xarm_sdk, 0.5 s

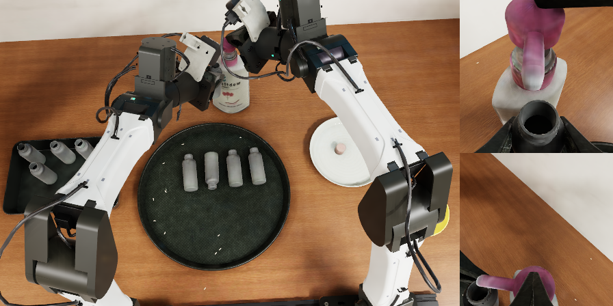R 517 2 269, 53 68 -50, 79 -61 1, 0. L 480 42 205, 60 -58 -55, -67 -74 6, 30. Camera 24 20 891, 37 0 -93, -5 -100 -2
right.set_servo_cartesian([517.4, 2.3, 269.1, 179.3, -60.2, 52.7])
right.set_gripper_position(0)
left.set_servo_cartesian([480.3, 41.8, 204.6, 173.8, -56.6, -36.8])
left.set_gripper_position(278)

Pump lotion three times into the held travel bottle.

right.set_servo_cartesian([515.2, -1.4, 223.5, 182.4, -56.5, 49.3])
right.set_gripper_position(2)
left.set_servo_cartesian([480.1, 41.6, 204.6, 173.8, -56.7, -36.9])
left.set_gripper_position(0)
